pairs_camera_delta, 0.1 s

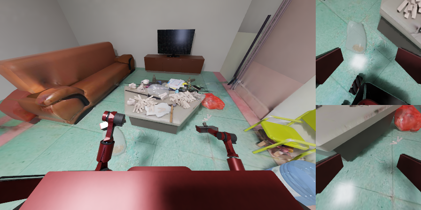R 443 221 907, 2 1 100, 100 -2 -2, 91. L -343 172 740, -22 39 90, 88 -33 35, 92. Base. Camera 808, -1 -75 -66

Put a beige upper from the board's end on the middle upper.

R: position x=+0 y=+0 z=+0 | L: position x=+0 y=+0 z=+0 | base forward=+10 left=+0 turn_left=-1.1
